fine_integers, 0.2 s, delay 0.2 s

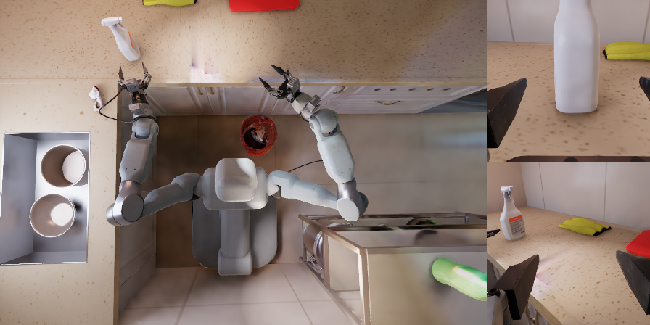R 444 -131 996, 70 71 -8, 71 -70 0, 71. L 538 440 876, 98 22 -1, 22 -98 -1, 94. Camera 20 8 1942, 8 -4 -100, -3 -100 4
44414,-13115,99624,-18362,-7709,-16861,7102,53777,43977,87627,-21132,-2284,-20912,9426

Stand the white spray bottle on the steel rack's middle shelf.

44411,-13109,99627,-18360,-7722,-16868,7022,59982,45664,87703,-21114,-2287,-20909,9473
